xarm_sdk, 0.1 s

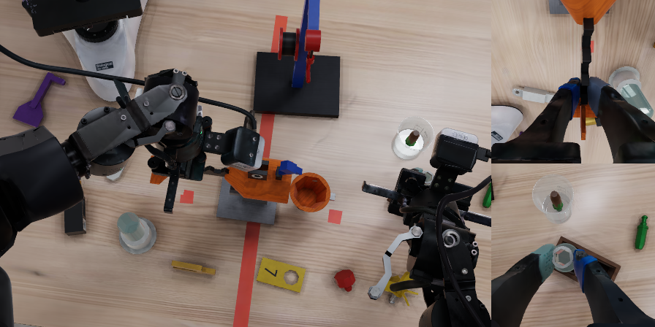R 332 -222 103, 64 -11 -76, -17 -99 0, 18. L 307 91 108, 0 -1 -100, -100 2 0, 6. Camera 56 -18 910, 31 4 -95, 12 -99 0
right.set_servo_cartesian([331.7, -222.0, 102.9, -179.9, -40.8, -9.6])
right.set_gripper_position(162)
left.set_servo_cartesian([306.7, 90.9, 108.5, 180.0, -0.6, -91.3])
left.set_gripper_position(55)

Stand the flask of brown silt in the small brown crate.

right.set_servo_cartesian([332.0, -221.8, 97.2, -179.9, -40.8, -9.6])
right.set_gripper_position(0)
left.set_servo_cartesian([306.9, 90.9, 108.5, 180.0, -0.7, -91.2])
left.set_gripper_position(0)
